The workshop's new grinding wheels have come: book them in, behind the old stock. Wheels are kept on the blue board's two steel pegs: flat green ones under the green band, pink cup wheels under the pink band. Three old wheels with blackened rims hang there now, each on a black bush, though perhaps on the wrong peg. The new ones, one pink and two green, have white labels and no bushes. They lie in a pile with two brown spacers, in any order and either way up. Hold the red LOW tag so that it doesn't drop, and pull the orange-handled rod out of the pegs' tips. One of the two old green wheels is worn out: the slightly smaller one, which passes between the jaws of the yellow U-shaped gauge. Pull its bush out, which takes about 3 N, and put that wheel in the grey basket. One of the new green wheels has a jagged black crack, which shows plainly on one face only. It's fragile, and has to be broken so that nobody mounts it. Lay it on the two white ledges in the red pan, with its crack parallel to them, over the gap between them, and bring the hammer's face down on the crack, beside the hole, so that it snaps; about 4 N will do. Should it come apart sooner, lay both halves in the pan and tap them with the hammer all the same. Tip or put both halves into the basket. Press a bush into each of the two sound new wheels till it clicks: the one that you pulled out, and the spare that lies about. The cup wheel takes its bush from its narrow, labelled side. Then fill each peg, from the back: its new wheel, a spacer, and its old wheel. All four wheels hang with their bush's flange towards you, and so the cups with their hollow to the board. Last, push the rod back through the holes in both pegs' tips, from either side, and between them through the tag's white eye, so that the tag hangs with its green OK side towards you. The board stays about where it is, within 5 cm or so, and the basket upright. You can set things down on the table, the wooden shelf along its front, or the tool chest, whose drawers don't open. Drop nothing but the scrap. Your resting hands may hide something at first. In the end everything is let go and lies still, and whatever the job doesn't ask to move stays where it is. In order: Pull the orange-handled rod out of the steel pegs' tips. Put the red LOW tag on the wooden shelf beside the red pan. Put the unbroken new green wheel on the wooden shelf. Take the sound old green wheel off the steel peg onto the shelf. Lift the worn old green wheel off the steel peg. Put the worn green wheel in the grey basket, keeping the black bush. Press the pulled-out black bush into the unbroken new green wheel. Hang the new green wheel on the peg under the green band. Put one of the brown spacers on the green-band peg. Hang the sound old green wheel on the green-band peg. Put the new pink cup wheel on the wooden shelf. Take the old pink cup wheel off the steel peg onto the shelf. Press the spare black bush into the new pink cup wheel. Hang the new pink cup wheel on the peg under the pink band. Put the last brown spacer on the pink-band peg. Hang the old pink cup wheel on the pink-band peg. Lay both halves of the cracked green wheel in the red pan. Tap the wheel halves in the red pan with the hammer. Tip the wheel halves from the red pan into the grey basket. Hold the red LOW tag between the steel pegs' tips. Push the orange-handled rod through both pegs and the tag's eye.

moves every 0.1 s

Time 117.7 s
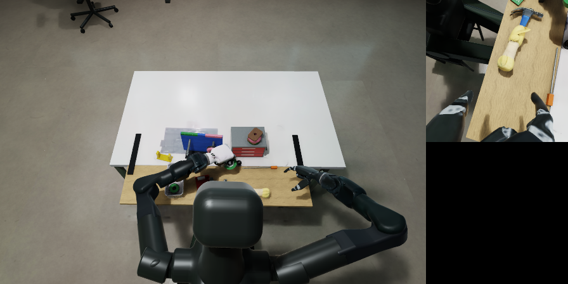C558 R585771364453587485474503596080e635702297 L518780395519596519586474544029e427751347

L465494499519505505490
L463499498518505505490
L462501497517504505490
L461501497517504504490
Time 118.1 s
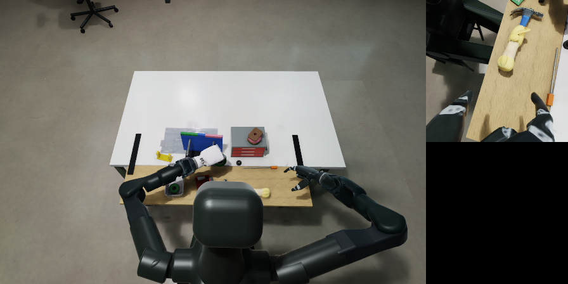C558 R585771364453587485474503596080e635702297 L505777396517588543590468529029e414749342

L461501496517505504490
L461501497517504505490
L460501497517504505490
L461501497517504505490
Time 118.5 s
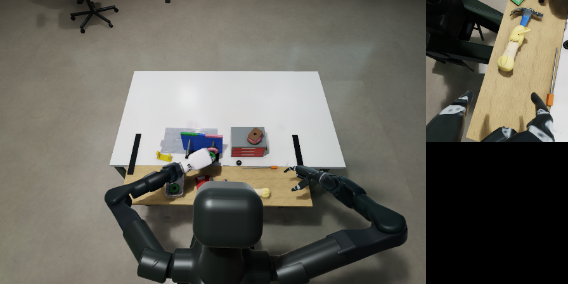C558 R585771364453587485474503596080e635702297 L491775396518575564593466513029e402748334

L461501498517504505490
L461502498516504504490
L462503498516504504490
L473504500509501503490
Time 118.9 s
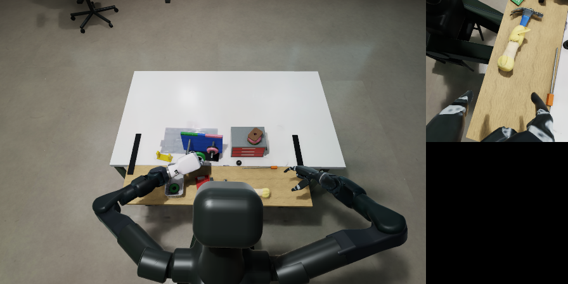C558 R585771364453587485474503596080e635702297 L479774395521559578595469498029e394747325

L476507501508500503490
L478506501511502503490
L478508500510502502490
L483507502505499502490
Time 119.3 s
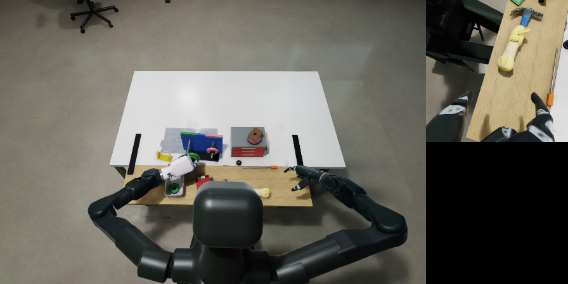C558 R585771364453587485474503596080e635702297 L472775395522549584595471491029e390747321

L488508503503499501490
L490507503504500501490e500509495
L490509503504500501490
L491509503503500501490
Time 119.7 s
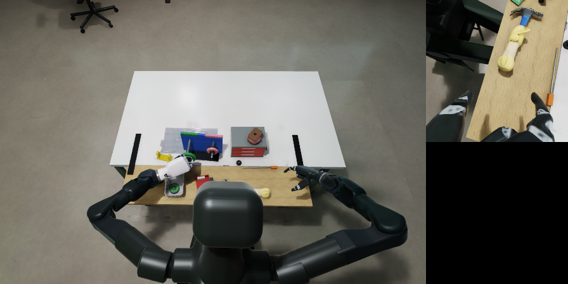C558 R585771364453587485474503596080e635702297 L467777397522544587596473489029e390749319

L493508502503500501490
L496505502
L498506502
L498507503
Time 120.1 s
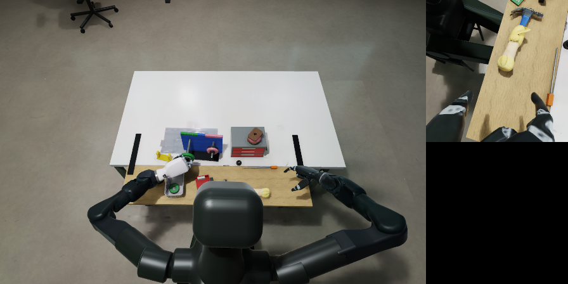C558 R585771364453587485474503596080e635702297 L466778397522543588596474489029e390750319

L498507503
L499505502
L499503501
L500502500
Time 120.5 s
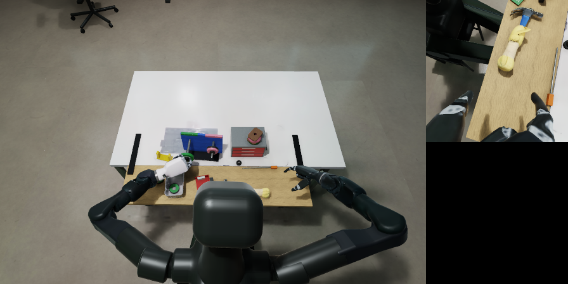C558 R585771364453587485474503596080e635702297 L465779398522543588596474489029e390751319

L500502500
L500502500
L500502500
L500502500
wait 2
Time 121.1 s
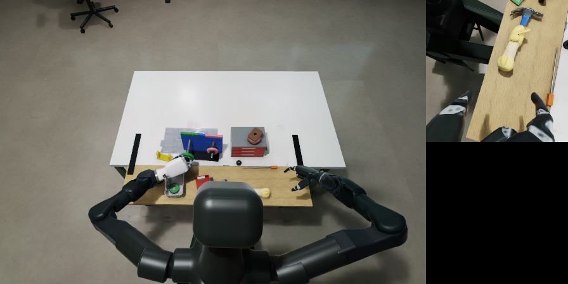C558 R585771364453587485474503596080e635702297 L465780398522543588596474489029e390751319

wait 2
L500502502
L499504505501501500490
L499507507
L498507508
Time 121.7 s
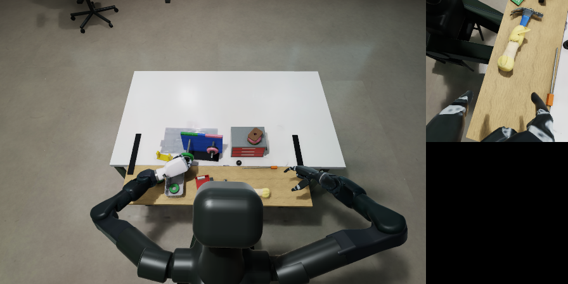C558 R585771364453587485474503596080e635702297 L465782400523542588596474488029e391752320

L499505506
L499504506
L499503506
L500501505
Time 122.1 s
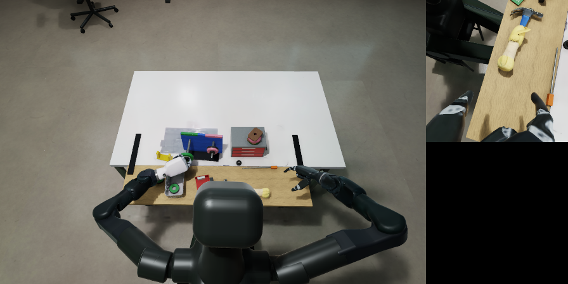C558 R585771364453587485474503596080e635702297 L464785401522543588596474488029e393753321

L501499505
L501497506
L500497507
L500496509
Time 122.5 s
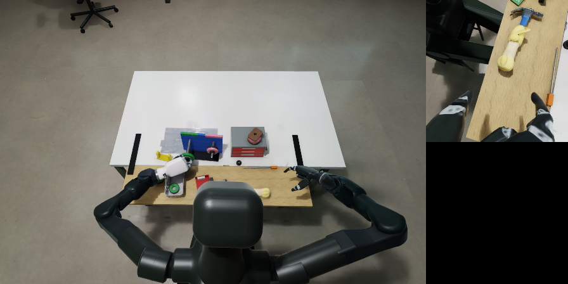C558 R585771364453587485474503596080e635702297 L465785402524543587596474487029e393754321

L499495509
L499495508
L499495506
L500495505
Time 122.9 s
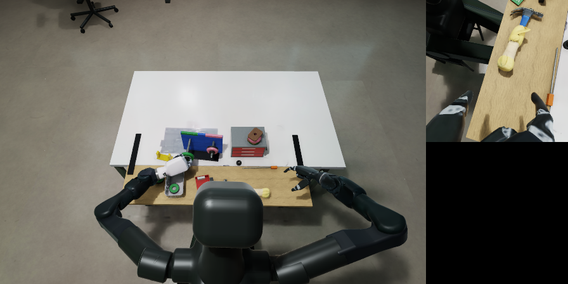C558 R585771364453587485474503596080e635702297 L465785402524543587596474487029e394754322

L500495505
L499495506
L500495505
L500495504
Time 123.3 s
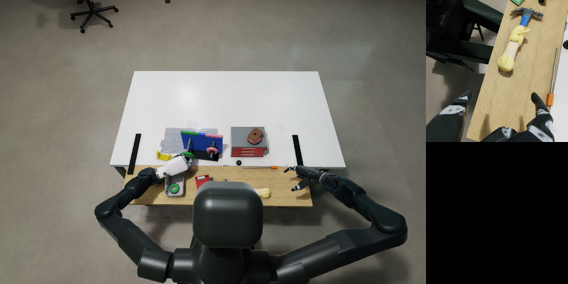C558 R585771364453587485474503596080e635702297 L464785403523543587596474487029e394754322

L500496503
L500496503
L500496502
L500496502
L500497502
L500497502
L500497501
L500498501
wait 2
L499499499
